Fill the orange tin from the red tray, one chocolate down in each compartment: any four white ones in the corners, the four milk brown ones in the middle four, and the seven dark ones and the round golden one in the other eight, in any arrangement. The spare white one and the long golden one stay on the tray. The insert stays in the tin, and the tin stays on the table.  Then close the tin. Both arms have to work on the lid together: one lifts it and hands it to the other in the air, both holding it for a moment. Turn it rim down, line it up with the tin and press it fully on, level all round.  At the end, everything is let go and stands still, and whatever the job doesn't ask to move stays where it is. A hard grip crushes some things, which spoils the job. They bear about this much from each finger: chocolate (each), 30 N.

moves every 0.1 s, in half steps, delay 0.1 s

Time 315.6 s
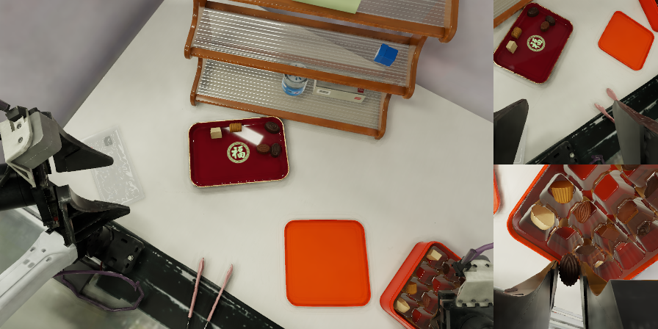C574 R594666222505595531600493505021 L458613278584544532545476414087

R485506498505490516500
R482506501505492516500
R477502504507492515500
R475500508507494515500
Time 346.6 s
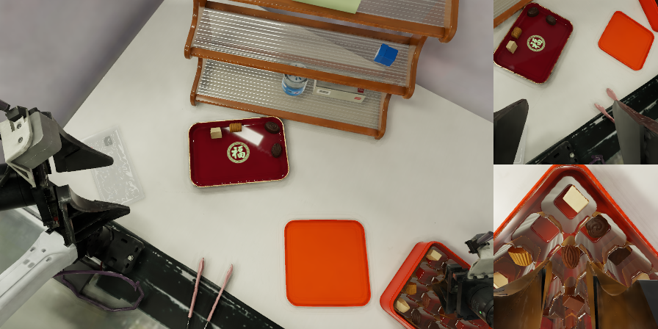C574 R606679237496589546599499511034 L458613278584544532545476414087

R500500500500500500491
R500500500500500500493
hold
hold
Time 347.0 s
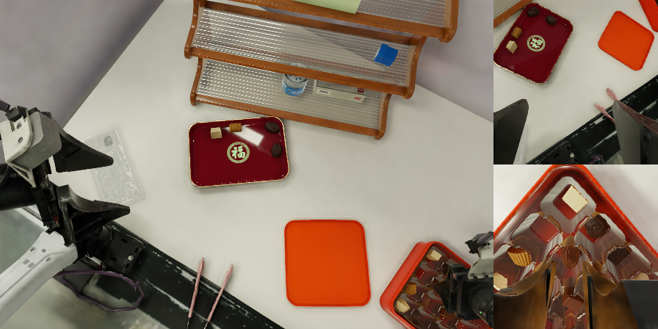C574 R606679237496588546599499511026 L458613278584544532545476414087

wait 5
R500490500
R500480500
R500468500
R500456500
R503434505
R503416510
R491410520504500495500
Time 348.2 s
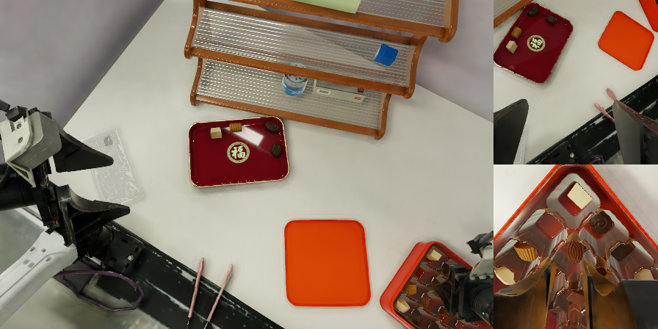C574 R605676237494589545599502511026 L458613278584544532545476414087

R474414527504500495500
R460428534
R449438543503502498500
R448446545503504498500
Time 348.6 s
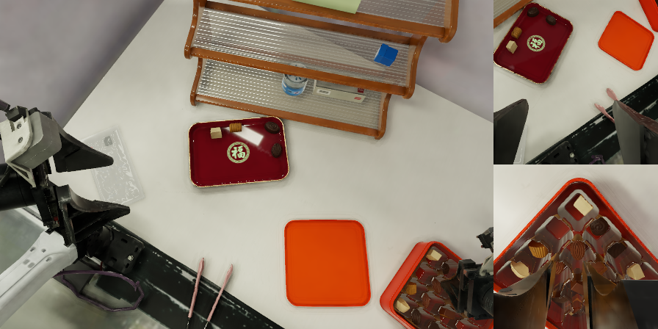C574 R603668240494588547599501511026 L458613278584544532545476414087

R452448548504508495500
R449454554506510494500
R446460561508512493500
R444466566509512492509
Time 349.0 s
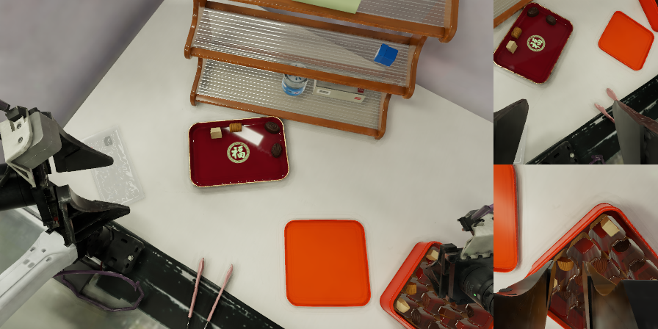C574 R593664247492588547599503512026 L458613278584544532545476414087

R445474568509514492509
R444480566510514494507
R444484566510516494500
R444486566510516494500
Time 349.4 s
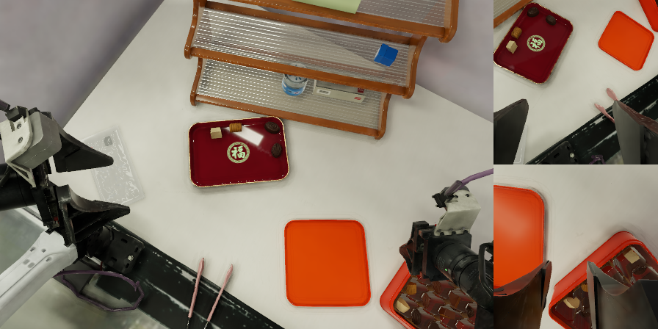C574 R582663257492587549599503511035 L458613278584544532545476414087

R444486569512516493500
R444488569512516493500
R445494571511518496500
R445498571510518497500
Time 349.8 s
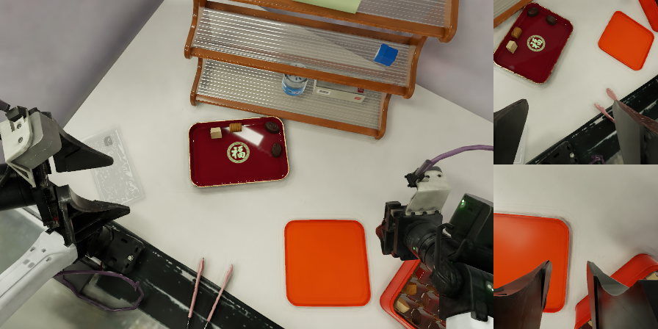C574 R571662266494585552600502509035 L458613278584544532545476414087

R447502574510518497500
R446498577510518494500
R446490584515516493500
R447482590519516493500
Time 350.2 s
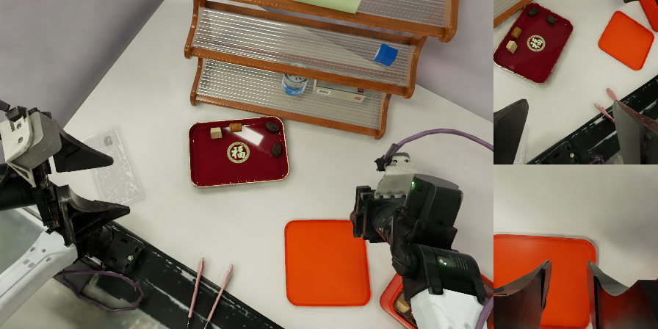C574 R560666273494586551600503506035 L458613278584544532545476414087

R447476595522516494500
R447474597522516494500
R444476597520516495500
R443476595520516495500
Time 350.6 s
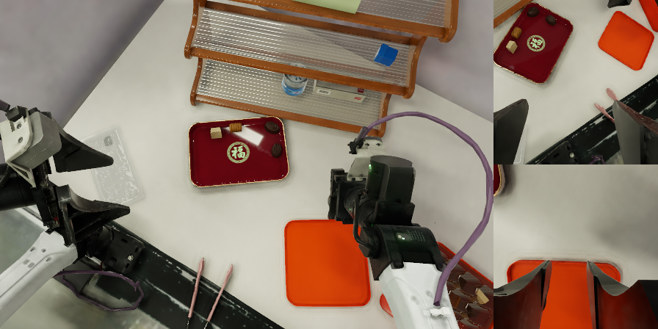C574 R550668282496585553600503503035 L458613278584544532545476414087

R442478593520516495500
R441478592520516495500
R439478593520516495500
R440478590520516495500
